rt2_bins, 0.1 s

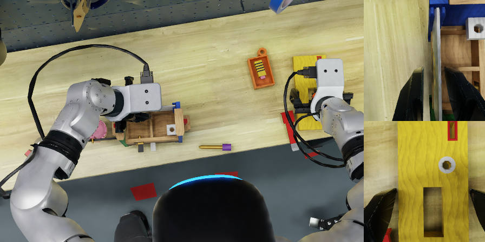R 305 -267 13, 50 -3 -86, -8 -100 -1, 78. L 292 80 79, 0 -52 -85, -100 4 -2, 22. Camera 103 32 1029, 17 -2 -99, -11 -99 0

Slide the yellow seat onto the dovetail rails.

0 128 128 128 128 128 128 138 128 128 128 128 128 128 185
